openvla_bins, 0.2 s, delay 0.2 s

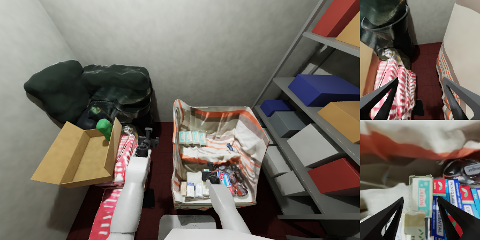R 226 439 923, 6 22 97, 100 6 -7, 68. L -218 135 838, -5 -20 98, 99 11 7, 89. Base. Camera 956, 0 -65 -76

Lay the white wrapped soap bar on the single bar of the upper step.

132 131 132 127 130 128 195 128 128 128 128 128 128 253 128 128 128
